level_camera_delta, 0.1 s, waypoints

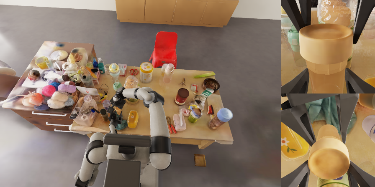R -146 1035 566, 1 100 1, -87 0 49, 47. L -152 1091 555, 27 0 96, 96 0 -27, 45. Camera 1263, 2 83 56, 100 -2 0

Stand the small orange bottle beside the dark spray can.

R497495493498492501455 L498497503500499501455
